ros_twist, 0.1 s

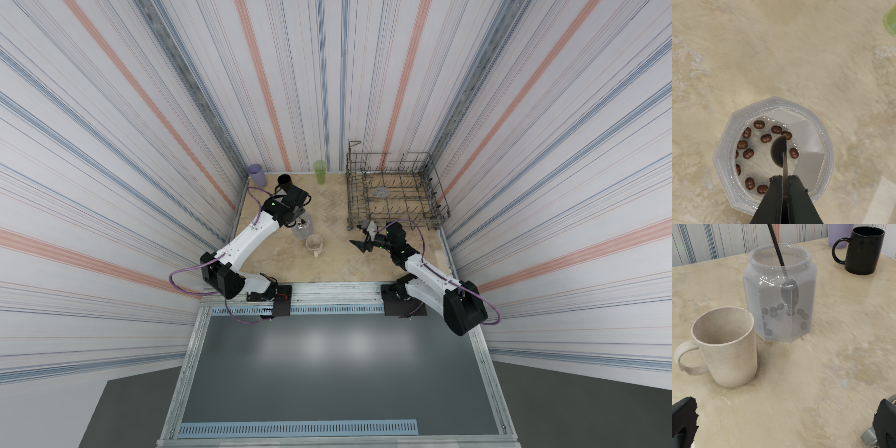R 220 -87 178, 42 86 -28, 90 -44 -1, 80. L 309 191 237, 60 15 -78, 53 -81 26, 3. Camera -167 -2 954, 49 0 -87, -1 -100 -1

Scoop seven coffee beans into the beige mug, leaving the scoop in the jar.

right_twist: {linear: {x: 0.000, y: 0.000, z: 0.000}, angular: {x: 0.00, y: 0.00, z: 0.00}}
right_gripper: {position: 0.080}
left_twist: {linear: {x: -0.009, y: 0.008, z: -0.016}, angular: {x: 0.02, y: 0.07, z: 0.02}}
left_gripper: {position: 0.000}
